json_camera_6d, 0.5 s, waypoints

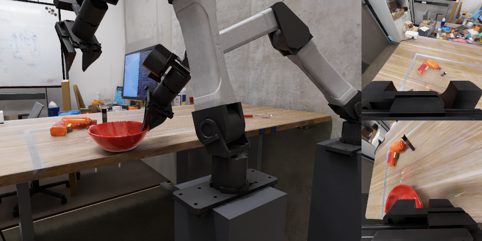R -103 29 737, -58 65 48, 80 39 45, 4. L -296 -151 746, -59 54 60, 64 -14 75, 45. Camera 202, 0 -98 -18
{"right": {"position": [-0.103, 0.029, 0.737], "rotation": [-0.107, -0.648, 0.754, 0.804, 0.389, 0.449], "gripper": 0.004}, "left": {"position": [-0.296, -0.151, 0.746], "rotation": [-0.489, -0.831, 0.265, 0.644, -0.139, 0.752], "gripper": 0.045}}

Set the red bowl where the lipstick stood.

{"right": {"position": [-0.101, 0.033, 0.738], "rotation": [-0.112, -0.648, 0.754, 0.809, 0.382, 0.448], "gripper": 0.000}, "left": {"position": [-0.297, -0.144, 0.748], "rotation": [-0.499, -0.823, 0.273, 0.640, -0.138, 0.755], "gripper": 0.046}}
